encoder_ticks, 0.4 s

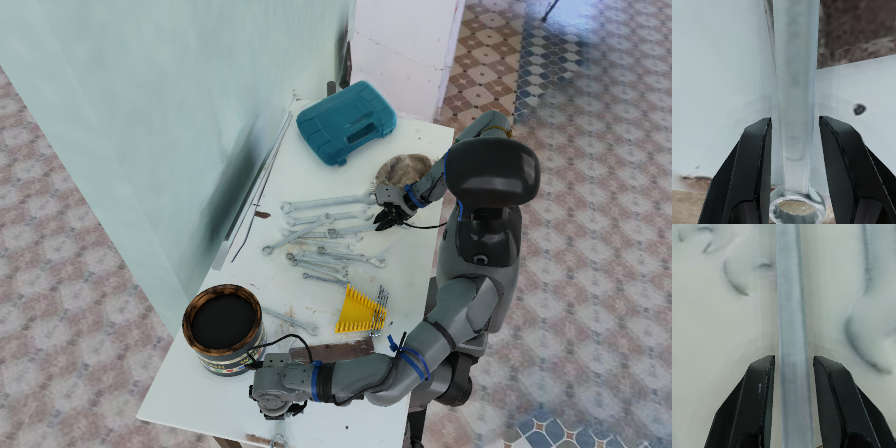R joints 8 -84 37 -36 68 3 -18, 202 -190 11, 65 27 -71, 38 -93 0, 18. L joints -67 70 -72 41 -7 7 -74, 298 312 16, 0 -4 -100, -97 -24 1, 22. Camera 121 562 980, 15 -59 -79, -97 -24 0
2141,1093,2469,1641,2821,2082,1846,18,1287,2840,1232,2511,1967,2130,1208,22

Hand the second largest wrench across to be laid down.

2139,1094,2468,1643,2820,2085,1848,0,1273,2849,1229,2498,1970,2138,1189,54
